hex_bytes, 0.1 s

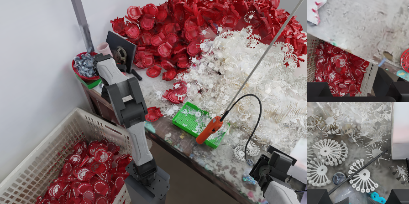R 439 836 283, 39 74 55, 80 3 -60, 35. L -190 745 596, 6 97 22, 97 -1 -22, 33. Camera 1302, 0 78 63, 100 0 0

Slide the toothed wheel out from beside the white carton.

7FE8147EF88C81A77E36C80080080080080080089B
